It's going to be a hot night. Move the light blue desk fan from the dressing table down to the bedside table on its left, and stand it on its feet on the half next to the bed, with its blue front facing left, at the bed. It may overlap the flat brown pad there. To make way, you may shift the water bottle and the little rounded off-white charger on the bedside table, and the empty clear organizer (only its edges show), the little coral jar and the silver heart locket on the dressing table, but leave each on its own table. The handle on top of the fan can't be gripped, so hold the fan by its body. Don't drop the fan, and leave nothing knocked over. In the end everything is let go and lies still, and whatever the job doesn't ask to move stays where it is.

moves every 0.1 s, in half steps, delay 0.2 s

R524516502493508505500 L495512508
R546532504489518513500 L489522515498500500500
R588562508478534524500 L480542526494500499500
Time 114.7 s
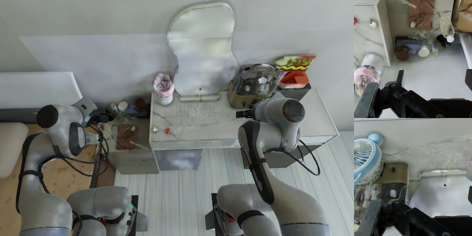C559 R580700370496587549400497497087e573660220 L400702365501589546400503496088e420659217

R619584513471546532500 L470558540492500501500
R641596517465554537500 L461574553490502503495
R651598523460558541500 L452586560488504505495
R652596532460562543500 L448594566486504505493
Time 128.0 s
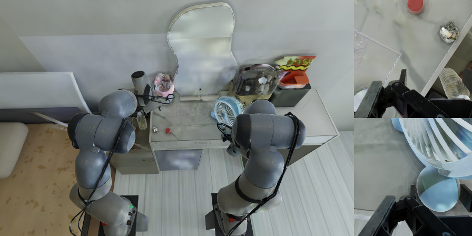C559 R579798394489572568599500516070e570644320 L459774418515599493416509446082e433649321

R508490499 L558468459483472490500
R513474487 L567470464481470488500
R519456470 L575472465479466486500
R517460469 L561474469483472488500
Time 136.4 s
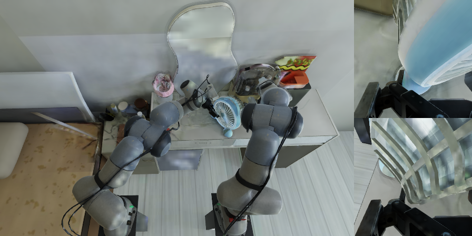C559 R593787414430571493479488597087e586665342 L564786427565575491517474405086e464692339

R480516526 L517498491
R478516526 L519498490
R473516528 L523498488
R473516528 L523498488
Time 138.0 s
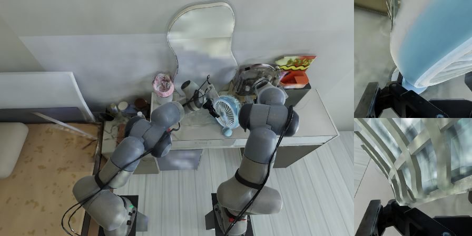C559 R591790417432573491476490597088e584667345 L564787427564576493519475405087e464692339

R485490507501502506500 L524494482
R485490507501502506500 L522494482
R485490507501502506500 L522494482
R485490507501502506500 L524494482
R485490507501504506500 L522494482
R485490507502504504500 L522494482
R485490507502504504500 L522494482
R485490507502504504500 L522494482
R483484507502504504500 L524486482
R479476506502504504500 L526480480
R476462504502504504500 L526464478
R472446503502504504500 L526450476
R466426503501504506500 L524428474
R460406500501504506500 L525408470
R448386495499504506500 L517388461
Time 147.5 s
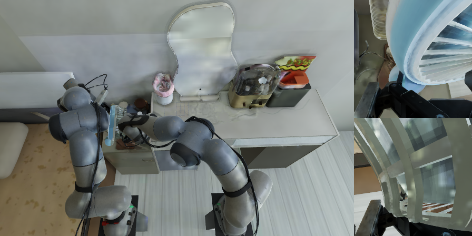C559 R405797393434574512513496599088e512681327 L384788413554580473489475404087e400671343

R426506562518500504500 L478548480495506484500
R438494563518500506500 L490534481495506484500
R438504561518500506500 L487546483495506484500
R442514561518500506500 L487554485497506484500
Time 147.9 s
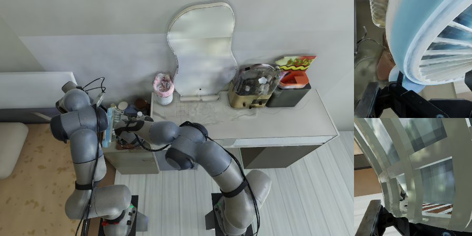C559 R398804393434574512513496599088e507690327 L377796413554580472488475404087e396678346

R449524560518498506500 L491566487497506484500
R455534558518498504500 L493576489497504484500
R463538557520498504500 L499580490497504484500
R471534558520498504500 L505576492499504484500
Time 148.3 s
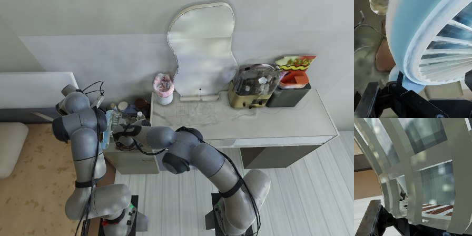C559 R393814393434574512514497599088e503702326 L372805413553579471487474404087e392687349

R475510558520496504500 L507554493499504484500
R479498558520496504500 L507544495501502486500
R481488557520496504500 L506534497501502486500
R481478555520496504500 L507526495501500486500
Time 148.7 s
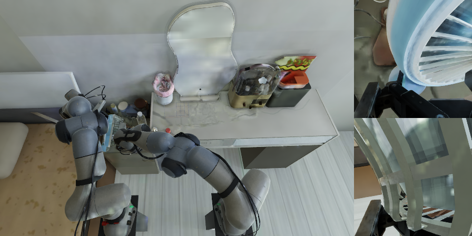C559 R391826393434574512515497599088e501714325 L371817414554578469485473405087e389697351

R483476553518496504500 L507524495501500486500
R486476549518496504500 L507520495501500486500
R486474547518496504500 L507518495501500486500
R488472545518496502500 L507512493501500486500
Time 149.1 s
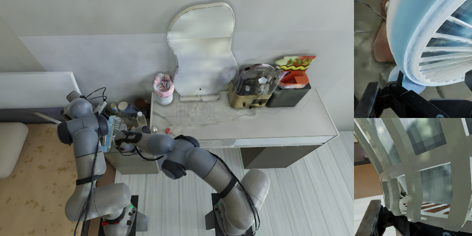C559 R390830393433573513515497599088e501720325 L371822414554578469485473405087e388702352

R490472543518496502500 L507510493501500486500
R492478539518494502500 L511514493501500486500
R497486538518494502500 L513516493501500486500
R497486538516494499500 L515514491501500486500
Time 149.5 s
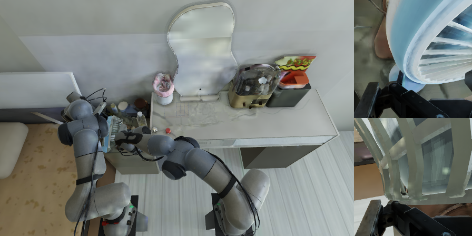C559 R390831394433573513516496599088e501722325 L369825415554578469485473405087e387705352

R499486538516494499500 L517512489499500486500
R501486536516494499500 L519508488499500486500
R501484536516494499500 L519504488499498486500
R501484534516494499500 L521502488499498486500
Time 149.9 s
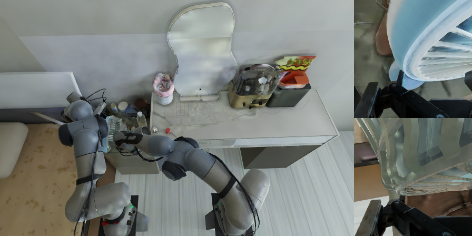C559 R389831394432572514516496599088e501723325 L368826416553579469484473405087e387707352

R501484534516494499500 L521500486499498486500
R501484532514494499500 L521500488499498486500
R499484530514494499500 L521498488499498486500
R498484524510494501500 L521496488499498486500
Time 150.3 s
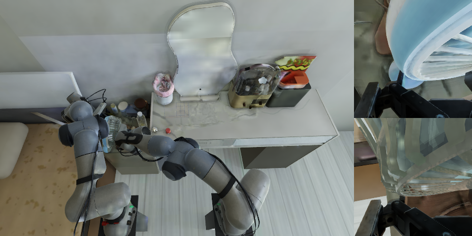C559 R389831395433572515516494599087e501724325 L368827416553579469484473405087e387708352

R496484520510494501500 L519496490501498486500
R496484518508494501500 L519494490501498486500
R497484514506496501500 L519494490501498486500
R495486510 L521494490501498486500
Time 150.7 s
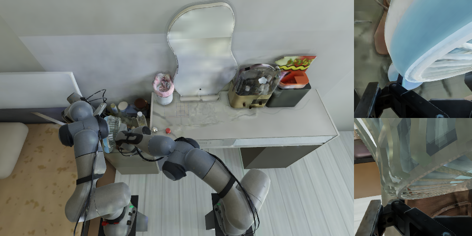C559 R390831397433572517514491599087e502724325 L368827415554579469484473405087e387708352

R495486508 L521494488499498486500
R495486508 L521494488499498486500
R495486508 L521494488499498486500
R495486508 L521494488499498486500
R495486508 L521494488499498486500
R495486508 L521492488499498486500
R495486508 L521492488499498486500
R495486508 L521492488499498486500
R495486508 L521492488499498486500
R500498500500500500500 L506500499503498494500
R505508492498500498500 L491506509504500504500
R511512491 L487506511504498504500
R517516487496502496500 L483506509504498504500
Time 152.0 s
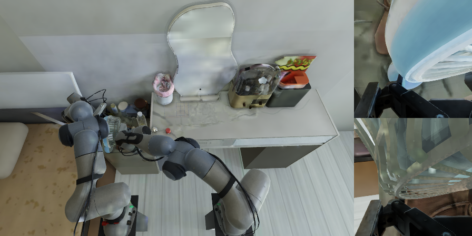C559 R390831398433572517514490599088e502725325 L368828416553579469484474405087e387709352

R529518491497506494500 L476504498502496502500
R539520495495510491500 L467504489500494502500
R554520499493514489500 L455502482500492502500
R568520500491518487500 L444498479500490502500
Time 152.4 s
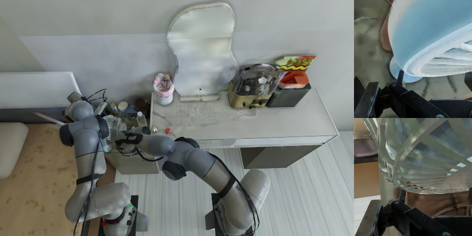C559 R389831397433572517514490599087e502724325 L367828418551581471485475404087e387709352

R578512501491520485500 L434488480502490502500
R582500499489522485500 L431480484504490502500
R584480499489520485500 L434462494506490503500
R585464497489518485500 L440446503508492503500
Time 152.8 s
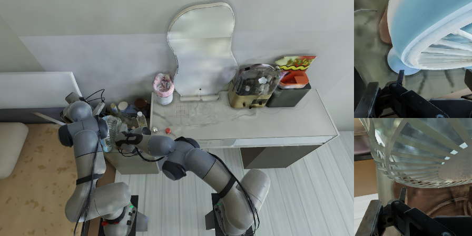C559 R392832398435573520517489598087e501723325 L363828417551582472488475404087e386708352

R589448498491516485500 L445428509510492503500
R595438496491514485500 L449414513510492503500
R599434493491512485500 L453406514512492503500
R603434491493510485500 L455404512512492501500
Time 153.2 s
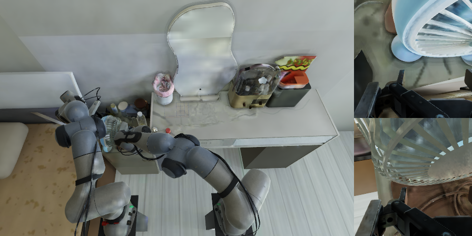C559 R395825399437575522521489597087e501714326 L357823420549584476491478403087e384706351

R606440487493508485500 L461410505510492501500
R606446485495508484500 L464416499508494499500
R596470484495506486500 L473442486504494498500
R587492488495506488500 L480462476502494496500
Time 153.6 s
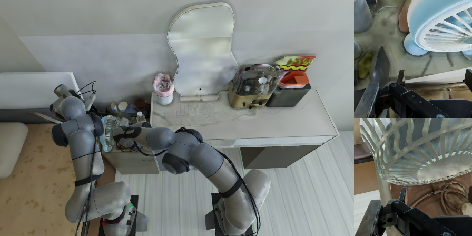C559 R399813399439576523522488597087e503701326 L353811426547587482493484402087e383701350

R577508489493508487500 L485478469500496496500
R573518494495508490500 L485486467499496494500
R567520496495508490500 L485488469498496496500
R563518496495508491500 L485486471
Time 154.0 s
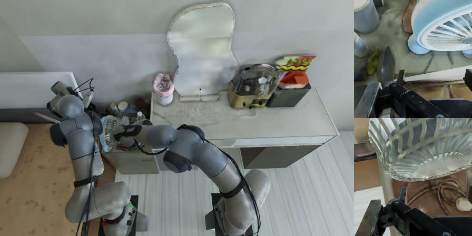C559 R402808398440577523521488597087e505693325 L352806428546587484494486401087e383697349

R557516495495506491500 L486486473
R547516488495504493500 L492486479
R536520483495502493500 L499492486
R524522482496500496500 L505498494
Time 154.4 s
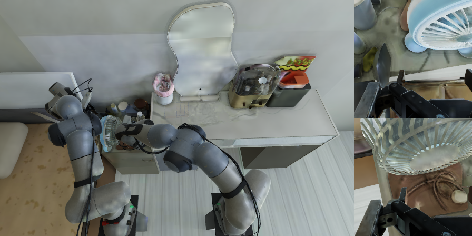C559 R407808400442578524524488596087e505691325 L350806425547587485496485401086e383696348

R511520487 L506502499
R503512494 L506504503
R496506500 L504504504
R492500501 L503504506
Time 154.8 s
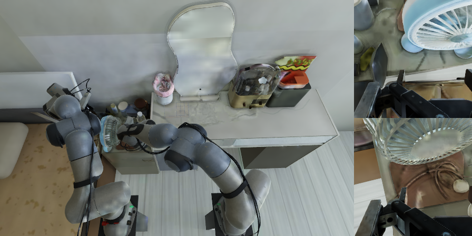C559 R411810397445580523525489596087e506689325 L349804423548586485496485401086e383694348

R492500503 L501504506
R493500505 L500504504
R495500506 L498504504
R495500508 L496504502
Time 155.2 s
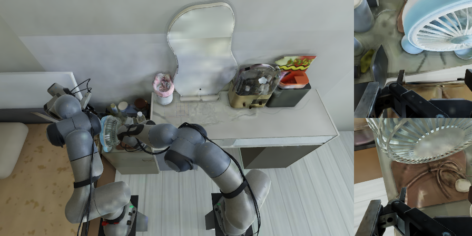C559 R411810397445580523524489596087e506689325 L350804423548586485495485401086e383694348

R495500506 L496504502
R495502506 L496504502
R496504504 L496504502
R496504502 L496504502
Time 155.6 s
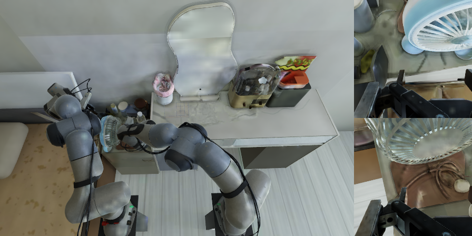C559 R411810397444580523524489596087e506689326 L350804423548586485495485401086e383694348

R498506502 L496504502
R498506502 L496504502
R498506500 L496502504
L496502504
L498500504
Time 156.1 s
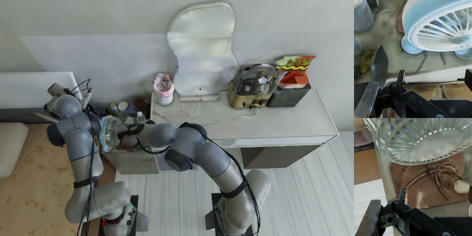C559 R411810397444580523524489596087e506689326 L350805423548586485495485401086e383694348

hold
hold
hold
hold
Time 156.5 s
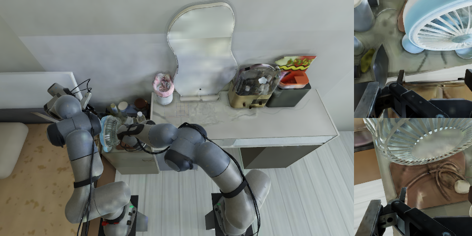C559 R410811398444580523525489596087e506690326 L350805424548586485495485401086e383694348

hold
L502492480
L502486460
L503482444
L508476436
L511470441
L515468447
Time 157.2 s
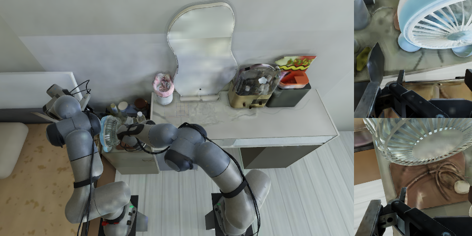C559 R410811398444580523525489596087e506690326 L349805420548586484495485401086e383693347

L516472455
L516476461
L515482463
L515484465
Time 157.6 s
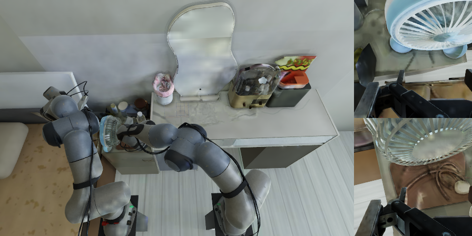C559 R410811397444580523525489596087e506690326 L348802415550585485495485401086e383687346

L515486465
L513484465
L513484471
L512486475
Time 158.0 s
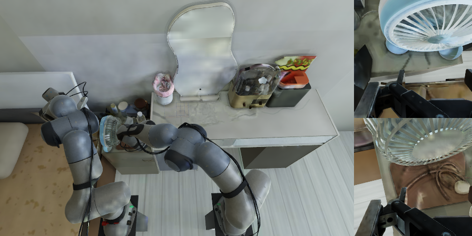C559 R410811397444580523525489596087e506690326 L349802412550585485495485401086e384684345

L512488481
L512490483
L511490485
L511490485
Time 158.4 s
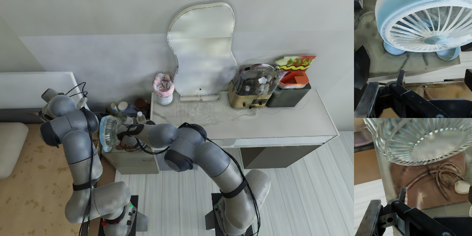C559 R410811397444580523525489596087e506690326 L349801411550585485496485401086e384682344

L512492481
L512496477
L508504475
L502510478
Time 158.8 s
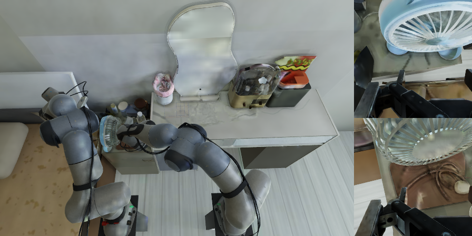C559 R410811397444580523525489596087e506690326 L350799412548587487496487401086e386680344

L499512486
L496510496
L496506502
L495502506
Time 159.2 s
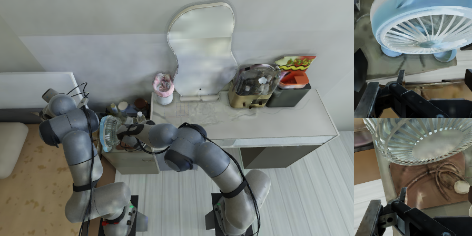C559 R410811398444580523525489596087e506690326 L351799408548586485495485401086e387678343

L495502508
L497502508
L497502508
L497502508
L497502506
L498504504
L500506502
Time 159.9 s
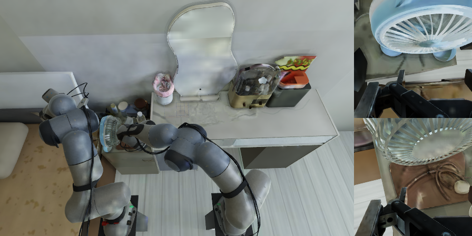C559 R410811397444580523525489596087e506690326 L350799408548587485495486401086e387678343

L500506502
L500504500
hold
hold
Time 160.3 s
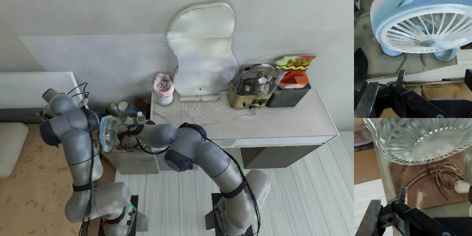C559 R410811397444580523524489596087e506690326 L350800409548587485495486401086e387678343

hold
hold
L502496498
L502498498
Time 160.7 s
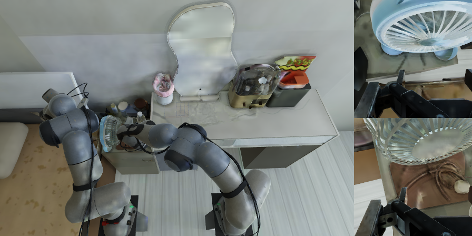C559 R410811397444580523524489596087e506690326 L350800409548587485495486401086e386679343

L502498498
hold
hold
hold
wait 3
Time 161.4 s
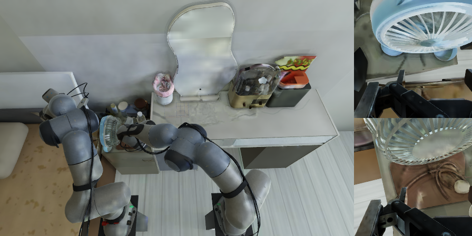C559 R411810397444580523524489596087e506690326 L350800409548586485495485401086e386679343

hold
hold
hold
hold
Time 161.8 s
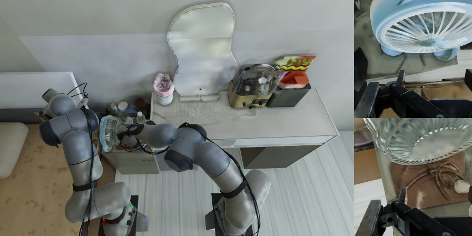C559 R411810397444580523524489596087e506690326 L350800409548586485495485401086e386679343

done
